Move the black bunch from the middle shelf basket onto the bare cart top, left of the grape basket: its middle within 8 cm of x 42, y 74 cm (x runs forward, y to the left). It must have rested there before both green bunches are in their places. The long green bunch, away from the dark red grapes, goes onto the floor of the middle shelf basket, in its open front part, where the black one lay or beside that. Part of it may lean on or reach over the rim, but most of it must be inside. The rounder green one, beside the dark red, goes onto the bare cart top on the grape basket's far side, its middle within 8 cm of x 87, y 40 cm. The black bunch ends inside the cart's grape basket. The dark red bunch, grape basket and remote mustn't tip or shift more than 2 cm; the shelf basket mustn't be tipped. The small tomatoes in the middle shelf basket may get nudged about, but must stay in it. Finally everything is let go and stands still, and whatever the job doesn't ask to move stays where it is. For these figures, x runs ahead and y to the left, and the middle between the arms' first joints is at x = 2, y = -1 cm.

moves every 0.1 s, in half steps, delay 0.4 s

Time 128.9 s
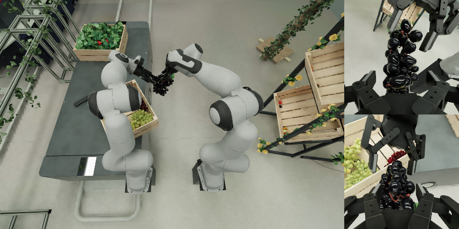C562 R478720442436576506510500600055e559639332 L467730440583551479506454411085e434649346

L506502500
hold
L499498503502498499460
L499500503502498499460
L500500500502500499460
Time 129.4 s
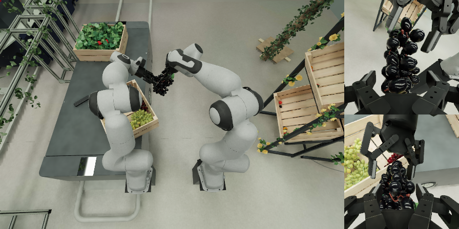C562 R478720442436576506510500600055e559639332 L470732439583551479506454411085e435649346

L500500500500500500460
L500498500500500500460
L500498500500500500460
L501500502500500500460
L501500502500500500460
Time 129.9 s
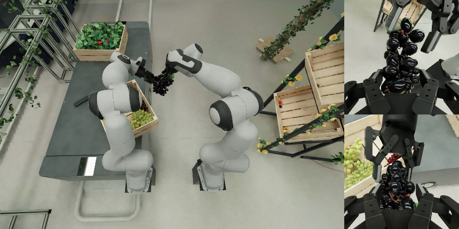C562 R478720442436576506510500600055e559639332 L470732439583551479506455411058e435648346

L501500502500500500460
hold
hold
hold
hold
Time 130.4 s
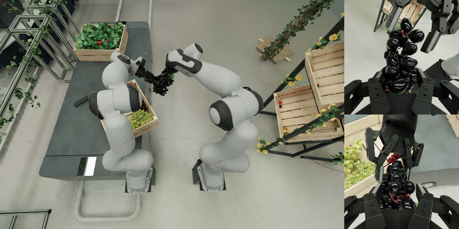C562 R478720442436576506509500600055e559639333 L470732439583551479506455411052e435648346

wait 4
R500500500500500500530
R500500500500500500530
R502500499500500500530
R504498501500498500522 L499500498500500500460
R509496501500500500514 L497500497500500500460
R509492501500500500506 L499500496500500500460
R525470497
R540452494
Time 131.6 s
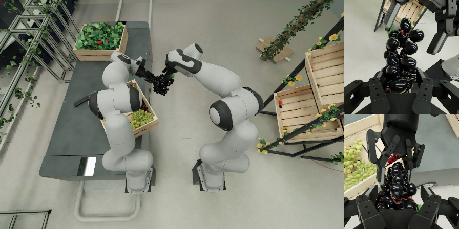C562 R477720442436576506510500600075e559639332 L470732440583551480506454411051e435648346

R545442490499506498500 L471498491503500508490
R534448488497514497500 L444498482504500516490
R498480484494526496500 L425496476505500519490
R475504484493532494500 L432496476505500519490
R470518488496528495500 L437502480505500519490
